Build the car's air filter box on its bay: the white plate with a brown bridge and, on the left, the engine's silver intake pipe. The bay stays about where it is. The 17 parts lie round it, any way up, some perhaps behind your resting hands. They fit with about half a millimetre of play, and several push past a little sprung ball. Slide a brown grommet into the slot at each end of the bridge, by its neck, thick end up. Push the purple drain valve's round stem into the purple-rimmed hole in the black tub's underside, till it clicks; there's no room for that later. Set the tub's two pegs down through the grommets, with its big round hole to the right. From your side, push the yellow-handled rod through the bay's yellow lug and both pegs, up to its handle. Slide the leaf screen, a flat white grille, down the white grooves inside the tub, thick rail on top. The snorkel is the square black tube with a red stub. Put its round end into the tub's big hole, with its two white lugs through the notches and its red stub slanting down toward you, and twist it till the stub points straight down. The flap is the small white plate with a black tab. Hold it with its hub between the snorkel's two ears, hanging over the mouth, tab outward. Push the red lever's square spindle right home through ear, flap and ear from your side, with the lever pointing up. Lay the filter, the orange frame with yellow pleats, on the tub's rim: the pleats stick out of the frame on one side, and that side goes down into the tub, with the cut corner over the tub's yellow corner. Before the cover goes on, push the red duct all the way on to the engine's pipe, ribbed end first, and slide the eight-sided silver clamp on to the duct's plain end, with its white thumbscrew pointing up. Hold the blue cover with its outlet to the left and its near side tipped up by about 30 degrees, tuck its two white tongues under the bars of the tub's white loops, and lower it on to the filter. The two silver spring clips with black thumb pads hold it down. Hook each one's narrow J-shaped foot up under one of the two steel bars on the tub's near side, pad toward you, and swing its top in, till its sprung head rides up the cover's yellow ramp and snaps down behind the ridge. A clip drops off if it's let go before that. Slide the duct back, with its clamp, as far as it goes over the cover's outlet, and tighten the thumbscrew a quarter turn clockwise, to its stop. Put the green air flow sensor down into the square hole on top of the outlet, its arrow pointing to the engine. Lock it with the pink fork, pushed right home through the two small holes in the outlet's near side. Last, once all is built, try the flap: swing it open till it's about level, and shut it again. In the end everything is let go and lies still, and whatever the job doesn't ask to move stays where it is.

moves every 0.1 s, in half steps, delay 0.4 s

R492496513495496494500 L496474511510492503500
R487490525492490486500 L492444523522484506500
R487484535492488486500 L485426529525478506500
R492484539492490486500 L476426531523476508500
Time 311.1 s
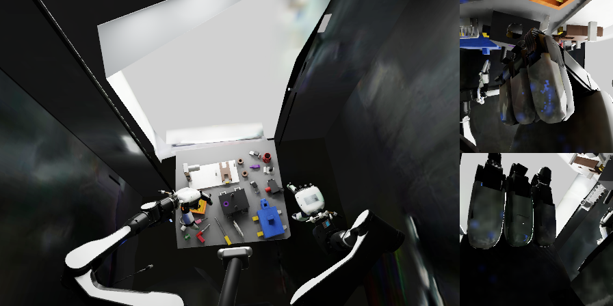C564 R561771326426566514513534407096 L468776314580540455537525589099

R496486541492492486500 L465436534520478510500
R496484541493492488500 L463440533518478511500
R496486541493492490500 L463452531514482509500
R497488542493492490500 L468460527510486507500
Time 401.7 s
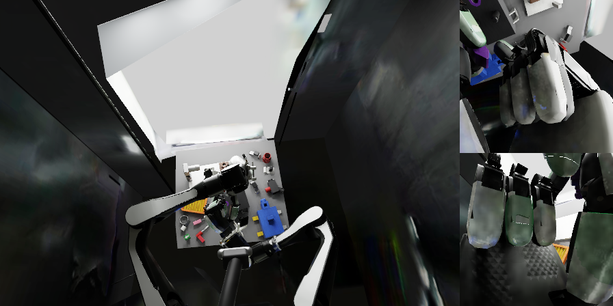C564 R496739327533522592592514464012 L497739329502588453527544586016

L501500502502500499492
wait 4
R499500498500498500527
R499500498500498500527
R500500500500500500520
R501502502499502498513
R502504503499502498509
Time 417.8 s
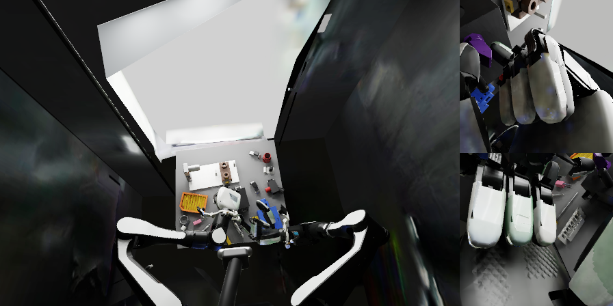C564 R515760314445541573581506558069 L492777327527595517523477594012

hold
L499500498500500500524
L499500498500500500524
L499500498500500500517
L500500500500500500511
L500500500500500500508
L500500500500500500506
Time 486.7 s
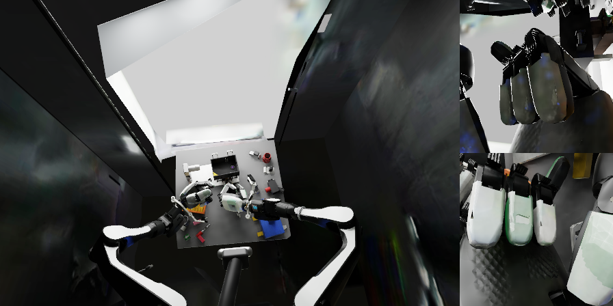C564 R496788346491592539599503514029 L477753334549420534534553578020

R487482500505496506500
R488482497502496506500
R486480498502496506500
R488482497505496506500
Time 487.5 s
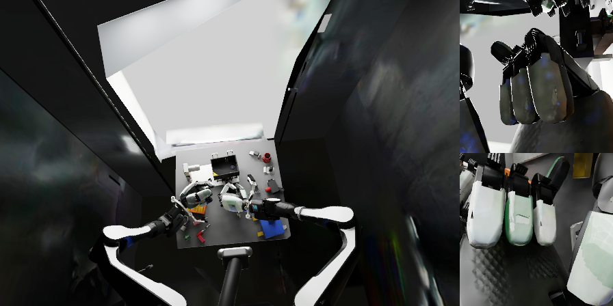C564 R496788347491592539599503515029 L477753334549420534534553578020

R488482497502496506500
R488482497503496508500
R486482498505496506500
R486482498502496506500
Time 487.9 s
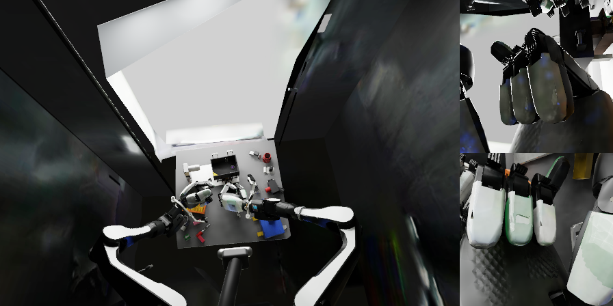C564 R496788347491592539599503514029 L477753334549420534534553578020

R488482497502494506500
R488480497505494506500
R486482498505496506500
R486482498504496505500
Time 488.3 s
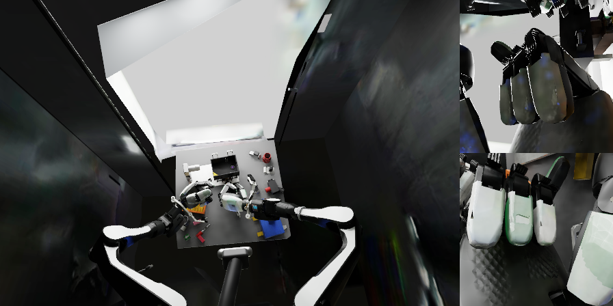C564 R496788347491592538599504514029 L477753334549420534534553578020

R488482497502496506500
R489482498502496506500
R488482497502496506500
R486480498505496506500
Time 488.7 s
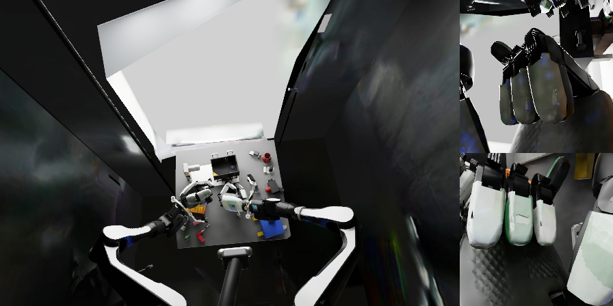C564 R496788347491592539599504514029 L477753334549420534534553578020

R486482498505496506500
R488482497502496506500
R488482497502496506500
R486482498505496506500
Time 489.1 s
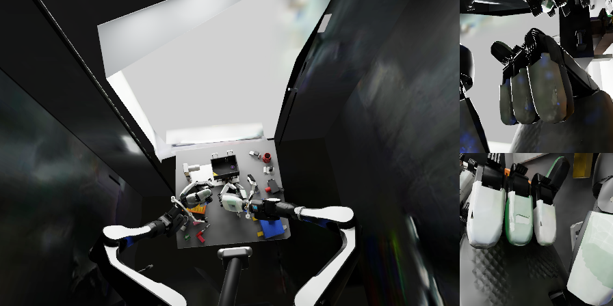C564 R496788346491592538599503514029 L477753334549420534534553578020

R488482497505496506500
R486482495502496506500
R488482497502496506500
R486482498502494506500
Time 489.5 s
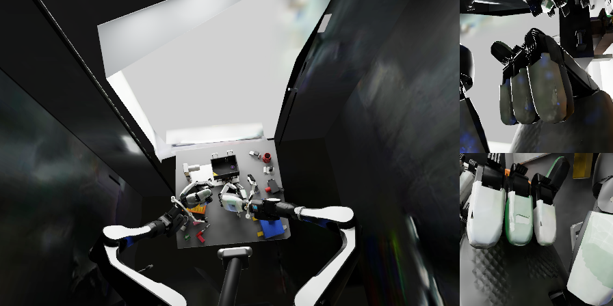C564 R496788347491592539599503514029 L477753334549420534534553578020

R486482498504494505500
R486480498505496506500
R488482497503496508500
R488482497502496506500
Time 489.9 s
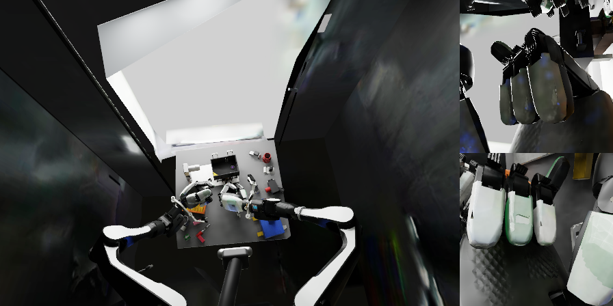C564 R496789346491592538599504514029 L477753334549420534534553578020

R486480498504496505500
R486482498505496506500
R486482498503496508500
R486482495502496506500
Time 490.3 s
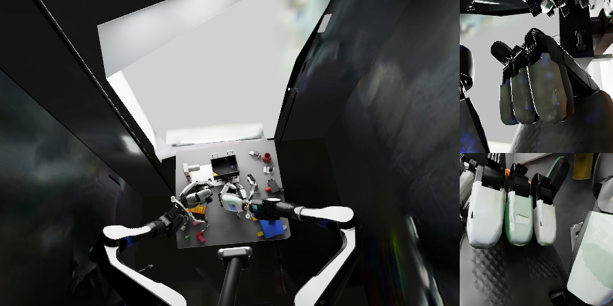C564 R496788346491592539599504514029 L477753334549420534534553578020

R488482497502496506500
R488482497502496506500
R486482498505496506500
R486482498505494506500
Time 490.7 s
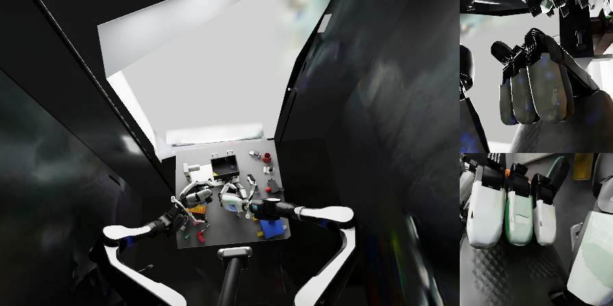C564 R496788347491592539599503514029 L477753334549420534534553578020

R488482497502496506500
R488480497502496506500
R486482498504496505500
R488482497505496506500
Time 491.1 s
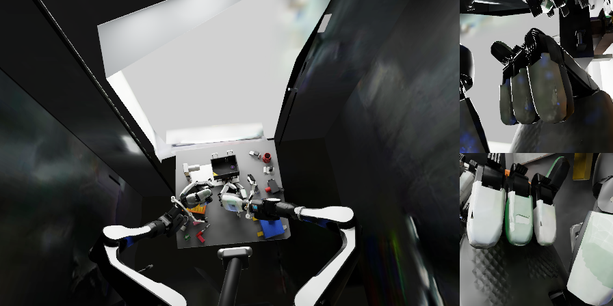C564 R496788347491592539599503514029 L477753334549420534534553578020

R486482495503496508500
R486482495502496506500
R486482495502494506500
R485482496502494506500
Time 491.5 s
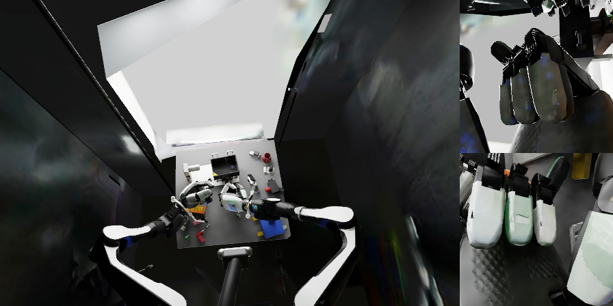C564 R497788347492592539599503514029 L477753334549420534534553578020

R486482498505496506500
R487482500505496506500
R488482497502496506500
R488482497502496506500
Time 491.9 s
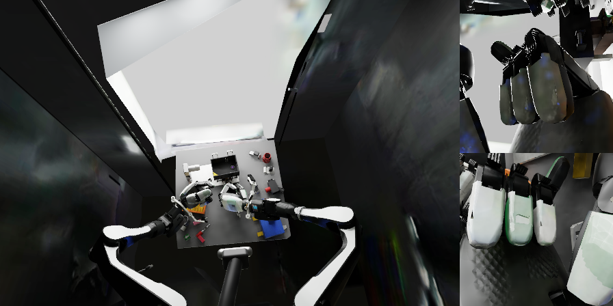C564 R496788346491592538599504514029 L477753334549420534534553578020

R488482497504496505500
R488482497504496505500
R486482498502496506500
R486482498503496508500
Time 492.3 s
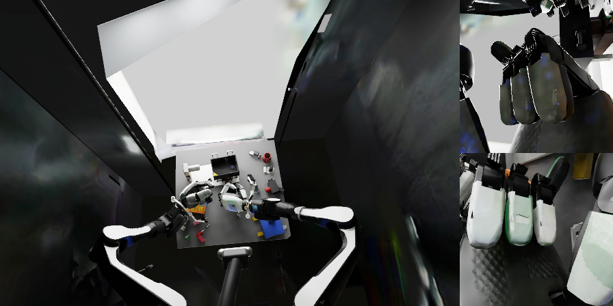C564 R496788347491592539599504514030 L477753334549420534534553578020

R486482498505496506500
R486482495503496508500
R488480497502496506500
R488482497502496506500
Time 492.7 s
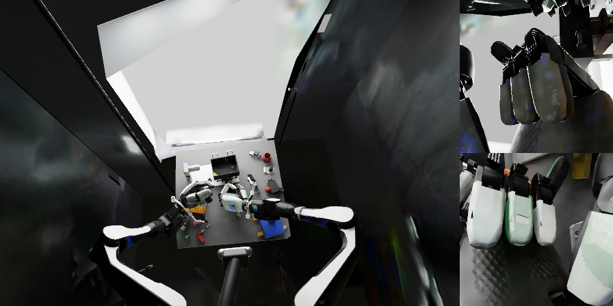C564 R496788347492592539599503514030 L477753334549420534534553578020

R486482498505494506500
R486482498505494506500
R486480498504496505500
R488482497502496506500
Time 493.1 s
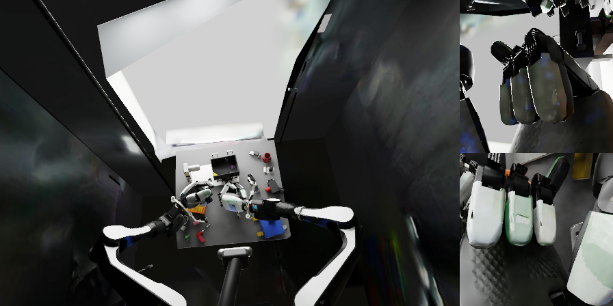C564 R496788347491592538599504514030 L477753334549420534534553578020

R488482497502496506500
R485482496505496506500
R486482498505496506500
R486482495502496506500
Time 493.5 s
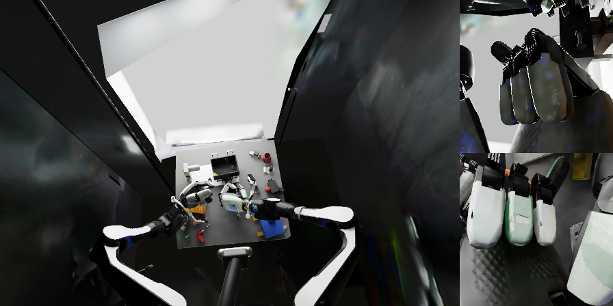C564 R497788347492592538599503514030 L477753334549420534534553578020

R488482497502496506500
R488482497502496506500
R486482498502494506500
R485482496505494506500
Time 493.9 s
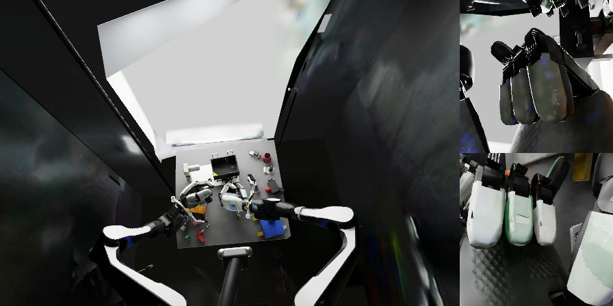C564 R497788347491592539599503514030 L477753334549420534534553578020

R486480498505496506500
R488482497502496506500
R488482497502496506500
R486482498505496506500
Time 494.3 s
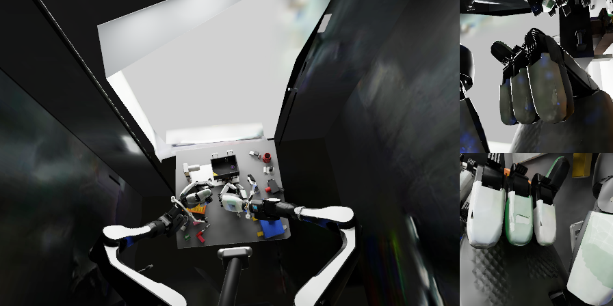C564 R496788347491592539599503515030 L477753334549420534534553578020

R486482498505496506500
R486482495502496506500
R488482497502496506500
R488482497502496506500
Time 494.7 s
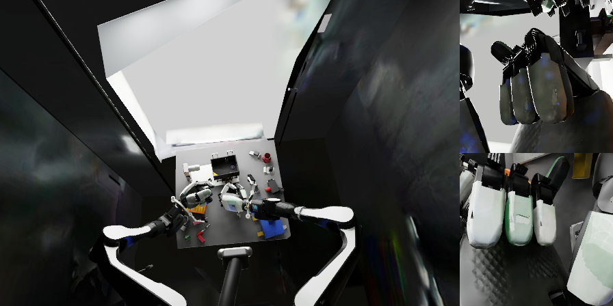C564 R496788347491592539599503514030 L477753334549420534534553578020

R486482498502496506500
R486480498505494506500
R486482498505494506500
R486482495502496506500
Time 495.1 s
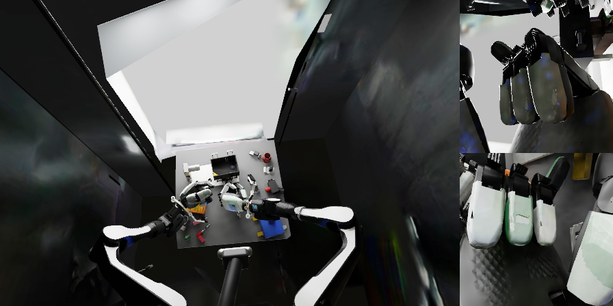C564 R497788347491592538599504514030 L477753334549420534534553578020

R488482497502496506500
R488482497505496506500
R486482498505496506500
R486482498502496506500
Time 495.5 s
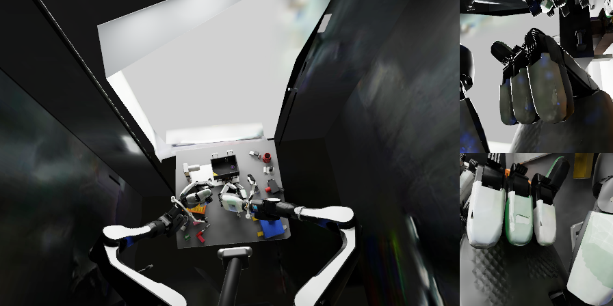C564 R496788346491592538599504514030 L477753334549420534534553578020

R488482497502496506500
R488482497504496505500
R488482497504496505500
R485482496503496508500
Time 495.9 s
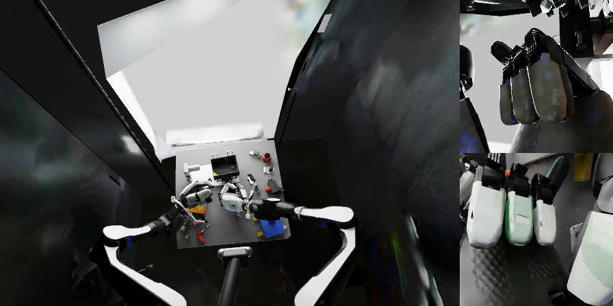C564 R496788347491592539599504514030 L477753334549420534534553578020

R485482496503494508500
R485482496502494506500
R488480497504496505500
R489480498505496506500
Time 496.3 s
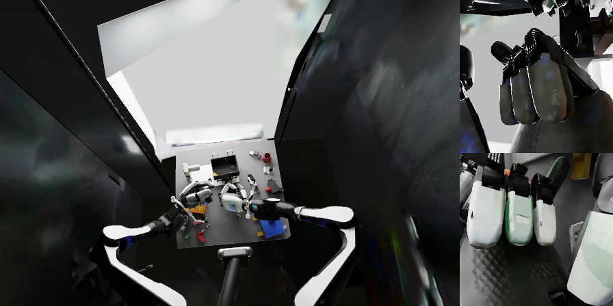C564 R497788347492592539599503514030 L477753334549420534534553578020

R488482497503496508500
R486482498502496506500
R486482498504496505500
R486482498505496506500
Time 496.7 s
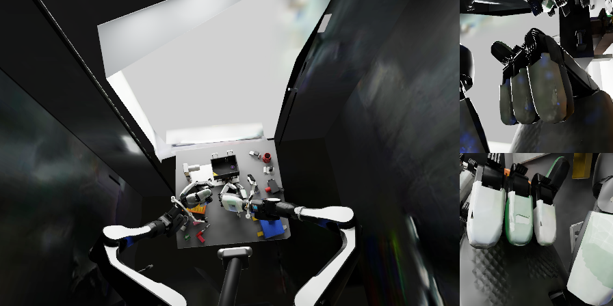C564 R496788346491592539599503514030 L477753334549420534534553578020

R488482497503496508500
R486482495502496506500
R488482497504496505500
R486482498504496505500
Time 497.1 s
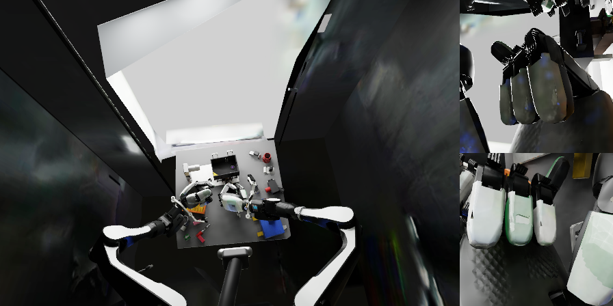C564 R496788347491592539599503514030 L477753334549420534534553578020

R486482495502496506500
R488482497502496506500
R488482497503494508500
R486482498505494506500
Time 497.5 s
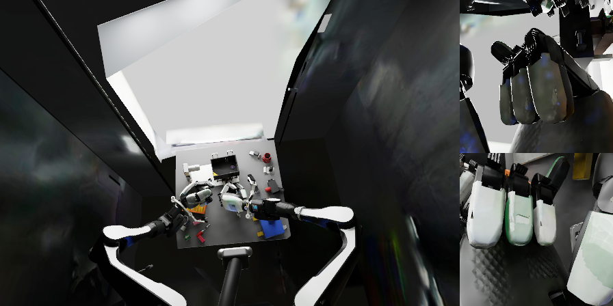C564 R497788347491592539599503514030 L477753334549420534534553578020

R486482498505496506500
R486482498502496506500
R488482497502496506500
R488482497504496505500
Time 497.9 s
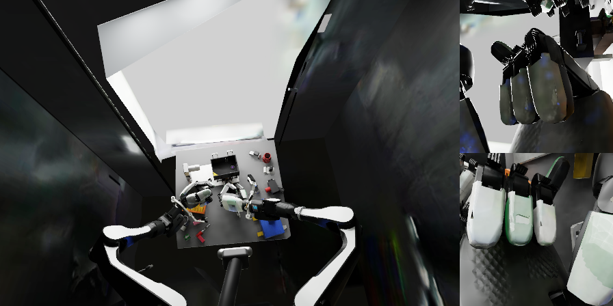C564 R496788346491592539599504515030 L477753334549420534534553578020

R488482497504496505500
R488482497502496506500
R488482497503496508500
R486482498505496506500
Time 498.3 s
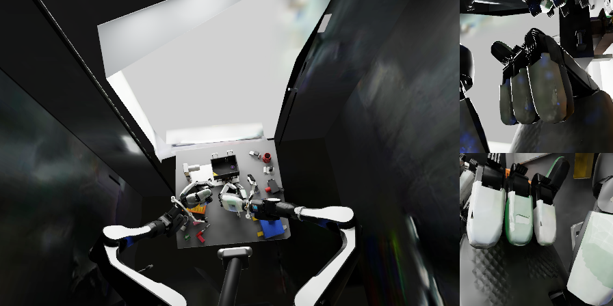C564 R496788347491592539599503514030 L477753334549420534534553578020

R486482498502496506500
R486482495502496506500
R488482497505496506500
R488482497504496505500
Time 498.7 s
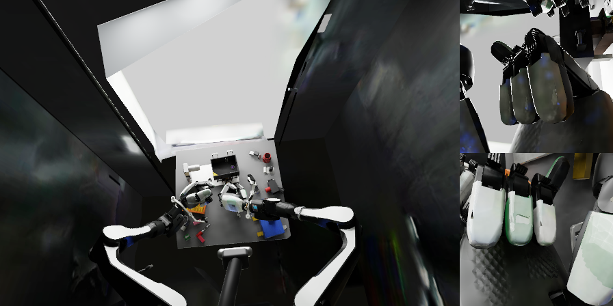C564 R496788347491592539599504514030 L477753334549420534534553578020

R485482496502496506500
R485482496502494506500
R486482498503494508500
R486480498505496506500
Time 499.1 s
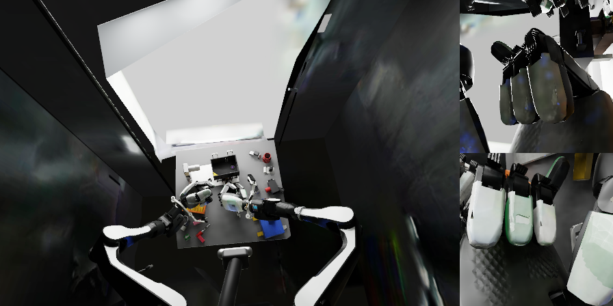C564 R497788347491592539599504514030 L477753334549420534534553578020

R488482497504496505500
R488482497502496506500
R488482497503496508500
R488482497505496506500
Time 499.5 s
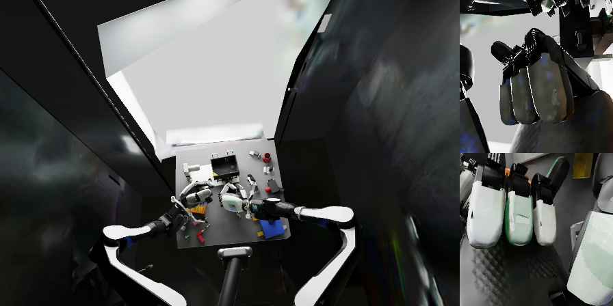C564 R496788347491592539599504514030 L477753334549420534534553578020

R485482496502496506500
R486484495502496506500
R488482497504496505500
R486482498504494505500
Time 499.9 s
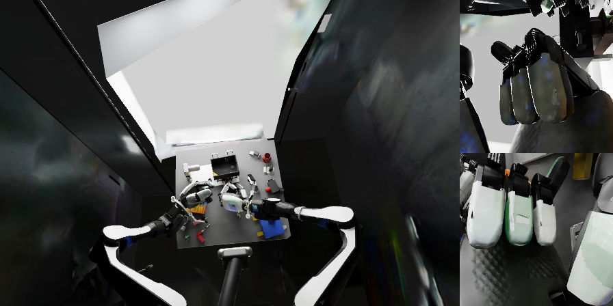C564 R496788347491591539599504514030 L477753334549420534534553578020

R486482498502494506500
R486482498505496506500
R486480498505496506500
R486482495502496506500
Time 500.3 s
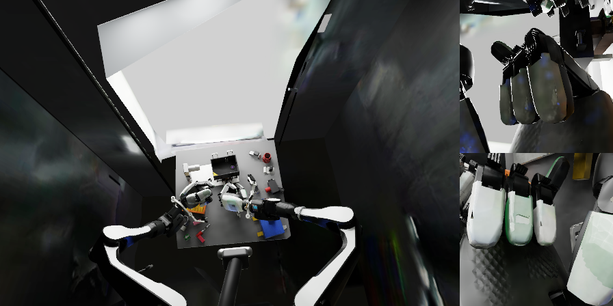C564 R496788346491592538599503514030 L477753334549420534534553578020

R486482495502496506500
R486482495503496508500
R486482498503496508500
R486482498502496506500
